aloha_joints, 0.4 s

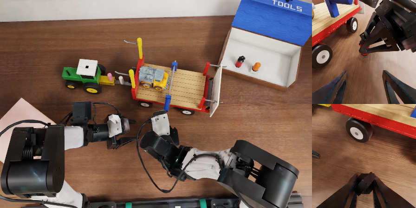R joints 58 102 35 18 32 31, 272 12 33, 73 19 -65, 24 -97 -1, 22. L joints -1 103 30 2 64 69, 258 92 48, 14 -90 -41, -99 -15 0, 56. Camera 23 28 898, 36 -2 -93, -4 -100 0
[-0.025, 1.792, 0.532, 0.036, 1.116, 1.197, 0.56, 1.007, 1.773, 0.608, 0.307, 0.554, 0.545, 0.22]

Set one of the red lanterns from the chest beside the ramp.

[-0.025, 1.792, 0.532, 0.036, 1.115, 1.197, 0.56, 1.019, 1.797, 0.601, 0.334, 0.544, 0.533, 0.17]
